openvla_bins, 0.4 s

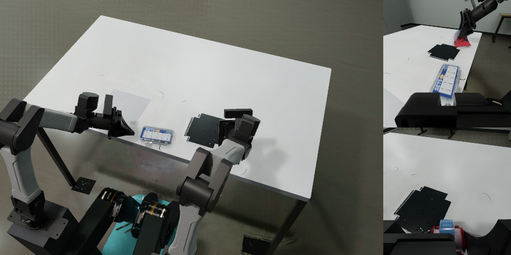R 145 42 1214, -8 -31 95, 100 -3 7, 61. L -231 22 1249, 93 15 32, 8 79 -61, 1. Camera 1049, 0 -60 -80

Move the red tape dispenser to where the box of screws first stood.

128 133 134 128 128 128 174 128 128 128 128 128 128 7
